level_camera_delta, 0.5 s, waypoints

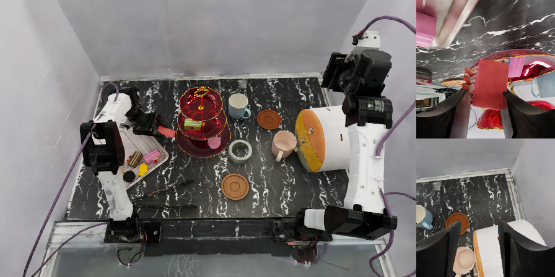R 366 556 543, 13 32 94, 99 0 -13, 48. L -207 874 542, 40 91 -2, 23 -9 97, 31. Camera 965, -2 86 50, 100 3 0

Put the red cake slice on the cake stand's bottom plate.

R500500500500500500499 L578505489472467485469
